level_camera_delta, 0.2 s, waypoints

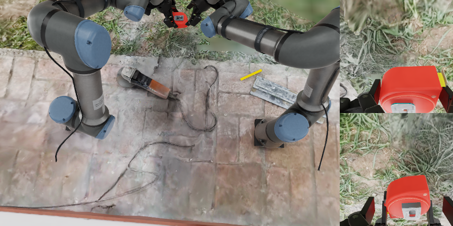R 93 977 697, -49 87 5, -9 0 -100, 88. L 41 1009 700, 49 87 -4, 7 0 100, 74. Camera 1122, 1 98 21, 100 -1 0

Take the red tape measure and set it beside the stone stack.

R492514500 L500500500500500500460
